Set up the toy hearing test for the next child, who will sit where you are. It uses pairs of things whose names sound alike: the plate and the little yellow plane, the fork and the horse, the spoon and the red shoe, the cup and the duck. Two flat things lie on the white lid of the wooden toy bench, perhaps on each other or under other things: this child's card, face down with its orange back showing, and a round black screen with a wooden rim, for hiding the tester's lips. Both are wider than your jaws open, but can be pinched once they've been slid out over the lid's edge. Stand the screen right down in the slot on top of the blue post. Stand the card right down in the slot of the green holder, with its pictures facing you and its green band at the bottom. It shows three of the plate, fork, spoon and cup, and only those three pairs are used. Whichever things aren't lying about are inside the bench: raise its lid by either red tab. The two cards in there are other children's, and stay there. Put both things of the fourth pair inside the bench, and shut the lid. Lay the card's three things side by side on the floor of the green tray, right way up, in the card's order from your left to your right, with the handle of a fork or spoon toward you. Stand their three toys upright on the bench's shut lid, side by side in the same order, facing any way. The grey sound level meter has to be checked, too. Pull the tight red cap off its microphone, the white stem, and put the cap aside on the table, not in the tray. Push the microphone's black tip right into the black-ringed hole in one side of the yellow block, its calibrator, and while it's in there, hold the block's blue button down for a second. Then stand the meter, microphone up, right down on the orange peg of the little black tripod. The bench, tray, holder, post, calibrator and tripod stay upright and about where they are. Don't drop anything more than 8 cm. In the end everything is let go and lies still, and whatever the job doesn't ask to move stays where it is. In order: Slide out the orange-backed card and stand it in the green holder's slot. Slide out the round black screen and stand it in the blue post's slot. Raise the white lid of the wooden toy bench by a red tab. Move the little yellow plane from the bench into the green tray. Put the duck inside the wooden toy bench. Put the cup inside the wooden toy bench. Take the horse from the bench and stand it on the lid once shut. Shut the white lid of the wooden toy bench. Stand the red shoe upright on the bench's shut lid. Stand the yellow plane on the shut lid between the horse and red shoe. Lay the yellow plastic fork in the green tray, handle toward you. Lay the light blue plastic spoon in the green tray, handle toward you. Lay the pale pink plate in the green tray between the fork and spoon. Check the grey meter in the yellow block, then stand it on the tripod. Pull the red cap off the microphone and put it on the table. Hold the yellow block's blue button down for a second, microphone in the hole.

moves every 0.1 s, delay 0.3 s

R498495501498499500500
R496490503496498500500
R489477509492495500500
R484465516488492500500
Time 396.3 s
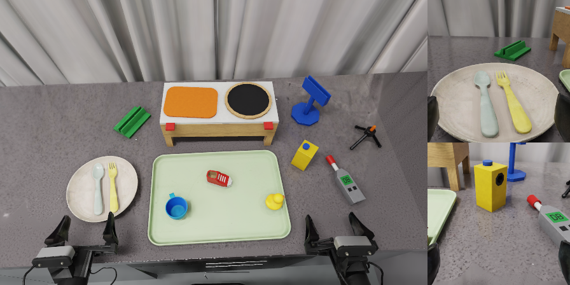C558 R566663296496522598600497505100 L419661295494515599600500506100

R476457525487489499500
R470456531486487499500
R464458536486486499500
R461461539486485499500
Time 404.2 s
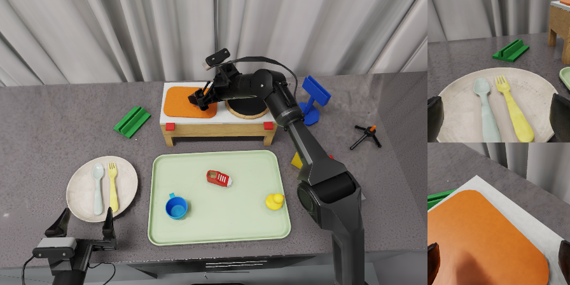C558 R487642380435559547566515573100 L420654300496518598599516501088

R502511501 L511474526506508524490
R501512500 L511476526506508524493
R501511500 L512478526507508523490
R502511500497499499500 L512480526507509523493
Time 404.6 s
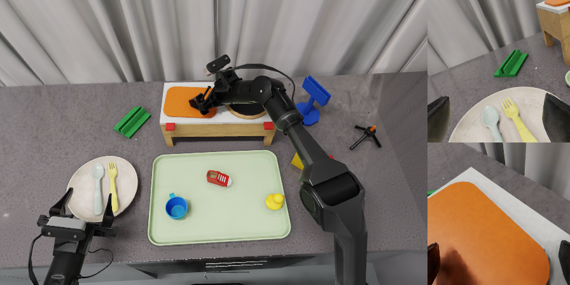C558 R487644380434557549567514573100 L422648307500516599590543493075

R499511497496499499500 L512482527508510523490
R496511495496499499500 L512482528508510523493
R492511492497499499500 L513483528508511522490
R487511488497499499500 L512484528509511520493
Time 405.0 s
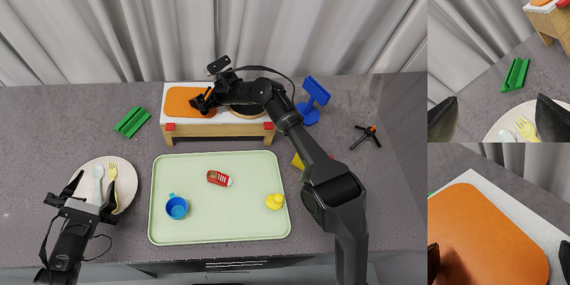C558 R487644380434556550567513573100 L425645315505514599576564487064

R485511485497499499500 L511486528509511519490
R481511482496498499500 L511487528510512519493
R480511481496498499500 L511488529511513518490
R481511481496499499500 L511487529511514517493
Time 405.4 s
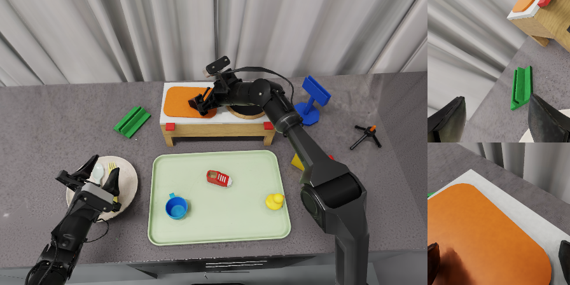C558 R486644380434556551567513573100 L428644324515514598554582481051

R481511481496499499500 L511488529512514516493
R481511481496499499500 L511488529513514515495
R481511482496498499500 L510488529515515513500
R481511482496498498500 L509487528516515512500
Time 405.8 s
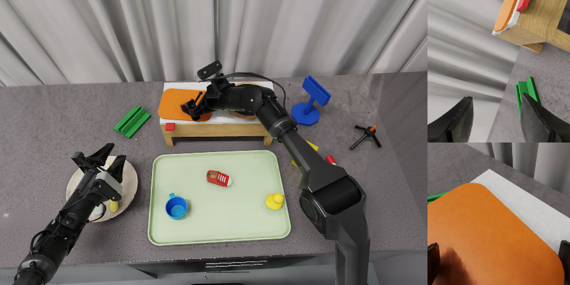C558 R481644375434556551567513573100 L432645334529513595530593478039

R482511482496499498500 L508486526516515510500
R482511482497499498500 L507485525517515509500
R486511485497499499500 L504484519515511506500
R489511489497499498500 L502482513513507504500
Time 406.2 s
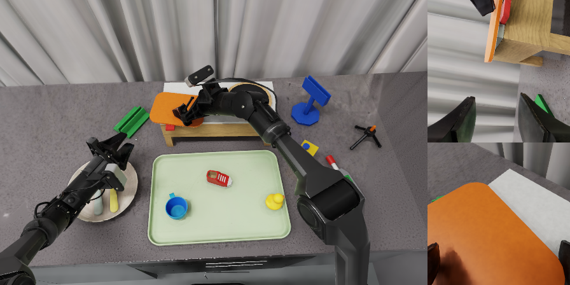C558 R475644370434556550567514573100 L437648345548509587508599485036

R493511492497499498500 L500478506510503500500
R496511494497499498500 L500473502509501497500
R498511496497499498500 L500470499509500495500
R501511499497499498500 L500470499509500495500
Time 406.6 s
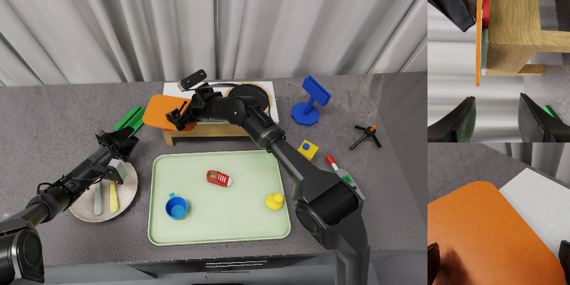C558 R472644368434556550567514573100 L438651351557509581498600491036

R502509500497499498500 L500470499509500495500
R503507501497499498500 L500469498509500495500
R502500500497499498500 L501471498508500495500
R502495501 L502475497507500495500
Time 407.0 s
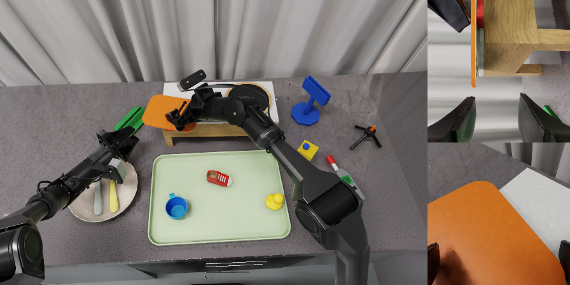C558 R471644368434556550567514573100 L438651351558509581496600491036

R502496501 L503480497506501495500
R503493502 L505486497504502496500
R503493502 L506490496504503497500
R503492503 L506491496503504497500
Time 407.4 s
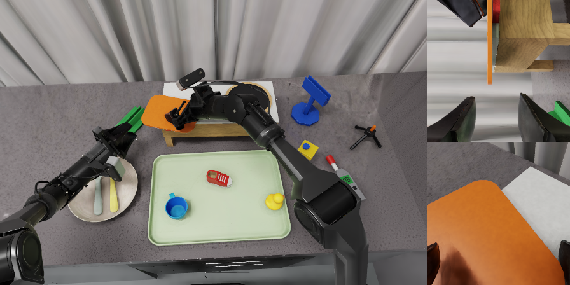C558 R471643367434558548566516573100 L437647352556505583498600495036

R503493503 L506492496503504497500
R503496503 L506491496504504497500
R503497503 L506491496504504498500
R503496503 L506491496504504498500
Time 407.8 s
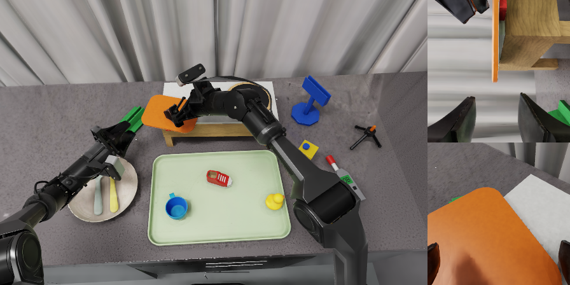C558 R471640367434558548566516573100 L436646352555505583499600495036

R503496503 L506491496504504498500
R503498503 L506492496504503498500
R503500504 L506492496504503498500
R503502504 L506492496504503498500
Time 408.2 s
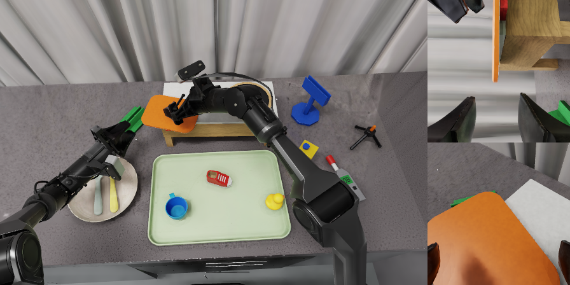C558 R471637367434558547566516573100 L437646352556505583499600495036

R503503504 L506491496504503497500
R503503504 L506492496503503497500
R503503504 L506491496503503497500
R503502504 L506491496503503497500
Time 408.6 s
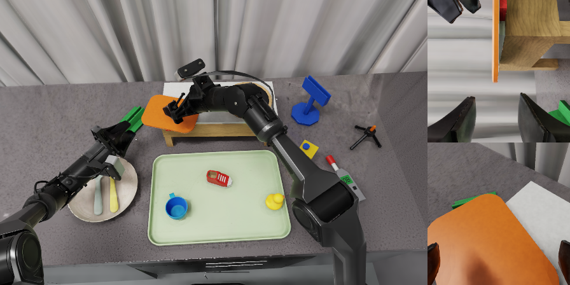C558 R471636367434558547566516573100 L437646352556505583498600496036

R502501503 L506492496503503497500
R502500501 L506492496503503497500
L506491496503503497500
L505491496503503497500
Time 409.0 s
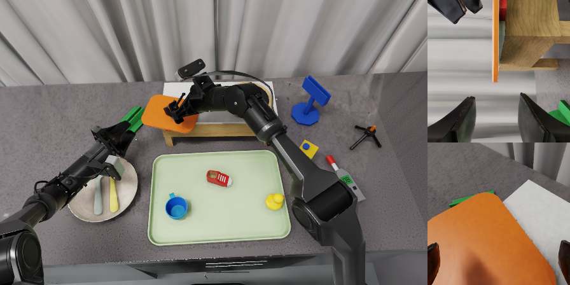C558 R472637368434559548567515573100 L437646352556505583498600496036

L505492496503503497500
L505492496503503497500
R497498495500501502500 L505491496504503497500
R493496491499502504500 L505491497504503497500
R488490483497507510491 L505490497504503497500
R483483476496510516491 L505490496504503497500
R480479472495512520488 L506491496504504498500
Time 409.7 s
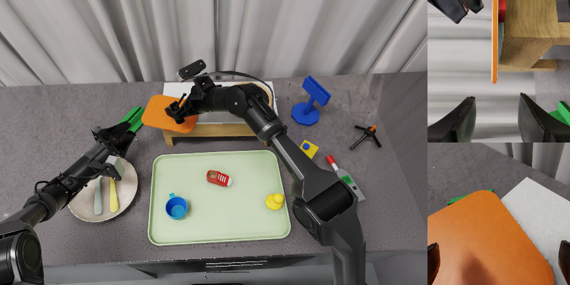C558 R472638367435559548567516572100 L437646352556505583499600495036

R480479471495512521492 L505491496504504498500
R481481472494512522490 L505490496504503497500
R484483474494512522493 L506490496504503497500
R486485477494512523489 L506491496504504498500
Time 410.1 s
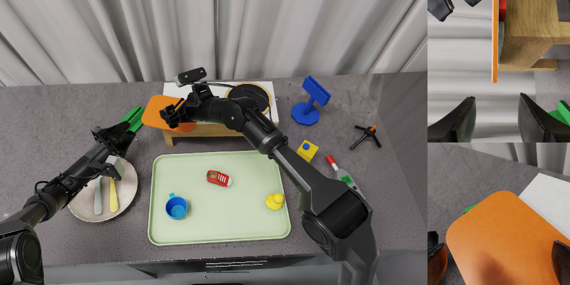C558 R467635358432552552572532562085 L437646352555505583499600495036

R488487478495511523492 L505491496504504498500
R491490481495511522489 L505490496504503497500
R493491483495510522492 L505490496504503497500
R496494485495510522489 L506490496504503497500
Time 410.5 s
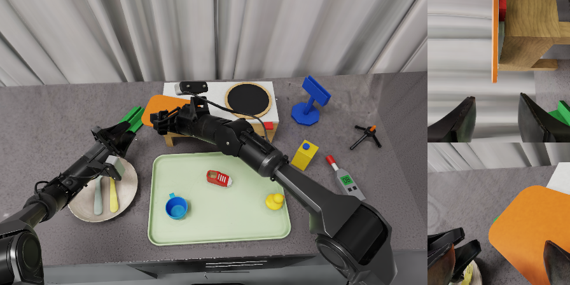C558 R463631349429540558569554547071 L437646352555505583499600495036

R498496487496509522492 L506490496504503497500
R501499489496510522489 L506490496504504498500
R503501491495509522492 L505490496504503498500
R507505493497509521490 L505490496504503497500
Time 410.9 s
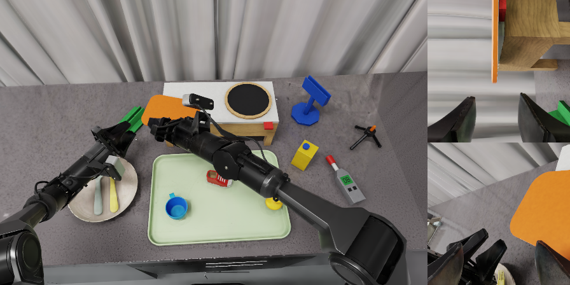C558 R462630344428531563561571535058 L437646352555505583499600495036

R508507494496509521493 L506491496504503497500
R511510496497508521491 L505490496504503498500
R513511497497508521493 L505490497504504497500
R516513500498508521495 L505490497504503497500
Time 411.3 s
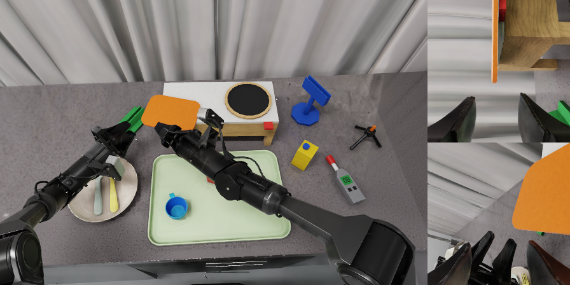C558 R465633341431520569545588519045 L437647352555505583499600495036

R515513500499507519500 L505490497504503497500
R510510500501504513500 L506490497504504497500
R506511500502503510500 L506490497504504497500
R504513500502502507500 L505490497504503497500
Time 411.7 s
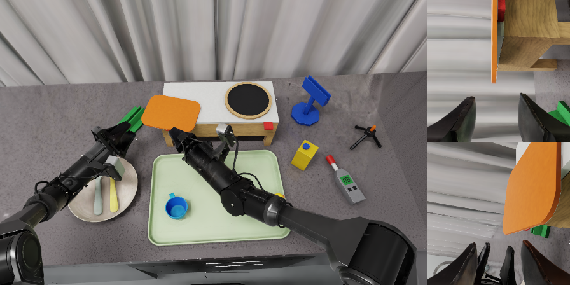C558 R473638341438510578520598504036 L437647352555505583498600495036

R503514500502501506500 L505490497504503497500
R502513500502500505500 L506490497504504497500
R501512500502500504500 L506490497504504497500
R499509499503499501500 L506489496504503497500
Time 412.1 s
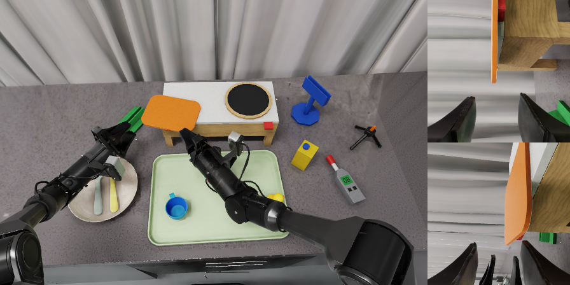C558 R477641342442504581508600500036 L437647352555505583498600495036

R498509499504499501500 L506490496504503497500
R499510499504499501500 L506490496504504497500
R500511499503499501500 L506490496504504497500
R498510499503498500500 L506490496504503497500
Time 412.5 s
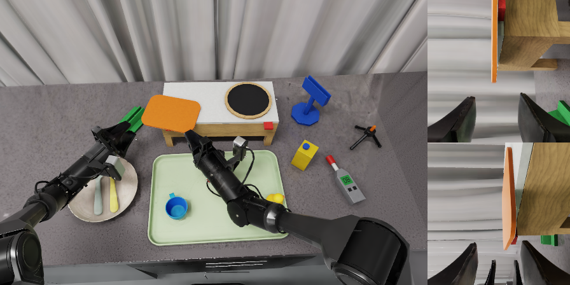C558 R479643342444502583501600498036 L437647352555505583498600495036

R495507499504498499500 L506490496504503497500
R494505498504497498500 L506490496504503497500
R493505497504497497500 L506490496504503497500
R493505497504497496500 L506490496504504497500
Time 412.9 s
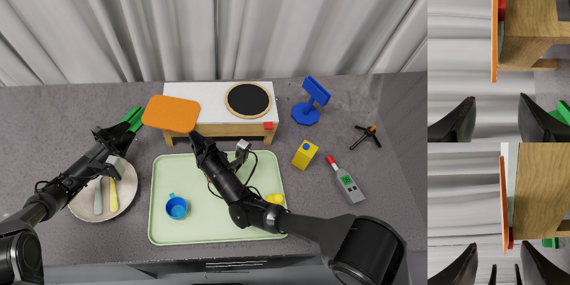C558 R481644343446501584497600497036 L437647352555505583498600495036

R493505497505497496500 L506490496504504497500
R494504498504498497500 L506490496504504497500
R496503498503498498500 L506490496504504497500
R498501499 L506490496504504497500
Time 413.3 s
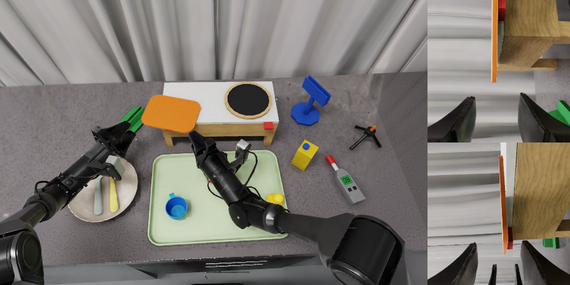C558 R481645342445500583497600498036 L437647352555505583498600495036

L506490496504504497500
L506489495504503497500
L506489495504503497500
L506489495504504497500
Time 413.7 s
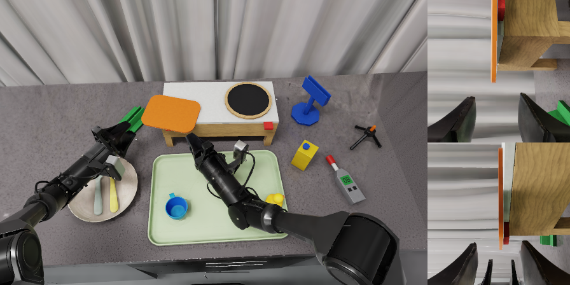C558 R479646342443499582499600501036 L437647352555505583498600495036

L506489495504504497500
R498500505 L506489496504503497500
R495501508499501500500 L506489496504503497500
R490500515 L505489496504503498500
R487498520 L506489496504503498500
R488499520 L505489496504503497500
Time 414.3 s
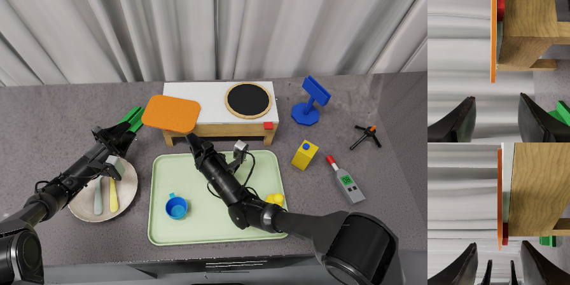C558 R479646342443499582499600501036 L437647352556505583499600495036

R488498518 L505489496504503497500
R488497515 L506490496504503497500
R489496514 L505490496504503498500
R491495510 L505490496504503498500
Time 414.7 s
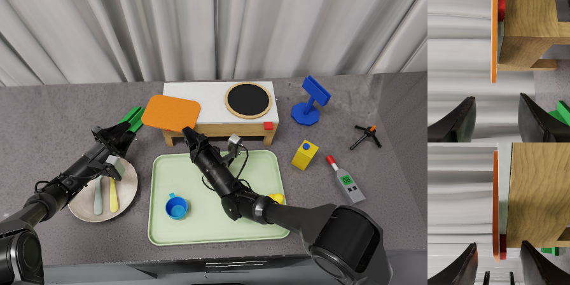C558 R476647349444499583499600500036 L437647352556505583499600495036

R493494507 L505491496504503497500
R495494504 L505492496504503497500
R497493502 L505492496504503497500
R498493500500499499465 L505491496504503497500
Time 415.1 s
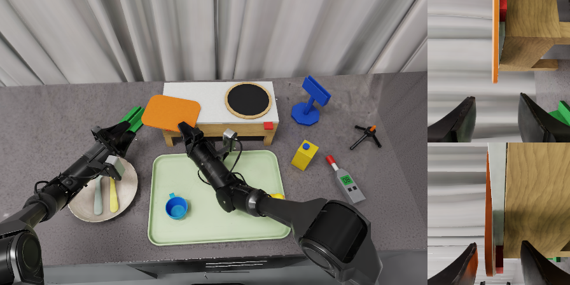C558 R473648353444500583499600500036 L437646352556505583499600496036

R498493500500500499465 L506491496504503497500
R498492500501500500480 L506492496503504497500
L506492496503504497500
L506491496504504497500
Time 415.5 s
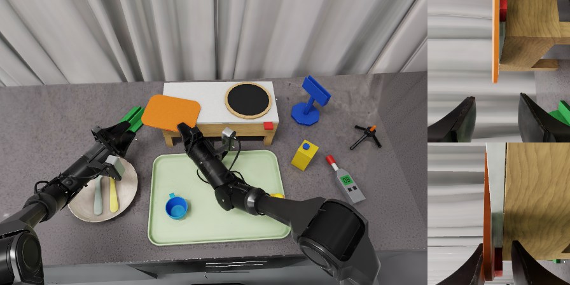C558 R472646353444498583499600502005 L437646352555504583499600496036

L506491496504504497500
R499495499 L506491496504504498500
R499491499 L506491496504504498500
R500480499 L506491496504504497500
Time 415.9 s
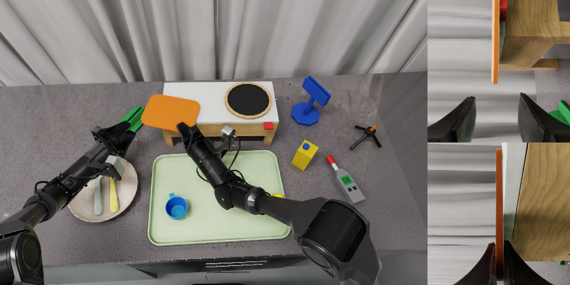C558 R472646353444499583500600501005 L437646352555504583499600496036

R500470498 L506491496504503497500
R500468498 L506490496504503497500
R500467498503500502496 L506489496504504497500
R500472498504500502496 L506490496504504497500
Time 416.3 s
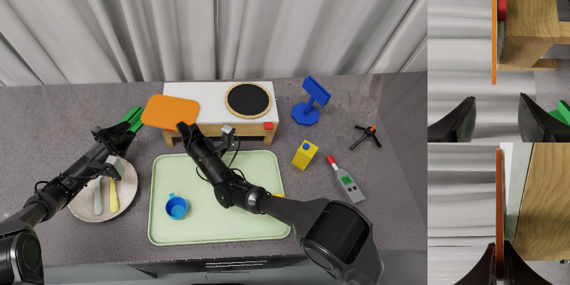C558 R472645354444503583502600497005 L437647352555505583498600495036

R501477498504500502496 L506489496504503497500
R501481498504500502496 L506489496504503497500
R501482499504500503496 L506489496504503497500
R501482499505500503496 L506489496504503497500
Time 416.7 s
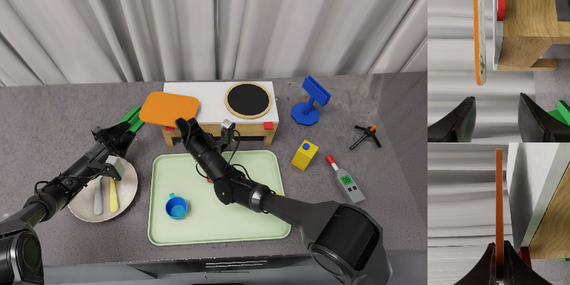C558 R472641353444505583503600496005 L437647352555505583498600495036

R501481499505500503496 L506489496504503497500
R501483499504500503496 L506489496504503497500
R500487500504500502496 L506490496504503497500
R500492500 L506490496504503497500
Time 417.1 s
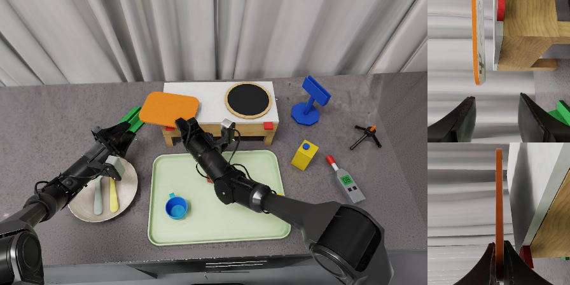C558 R472641353444505582503600496005 L437647352555505583498600495036

R500497500 L506490496504504497500
L506490496504504497500
L506489496504504497500
L506490496504504497500
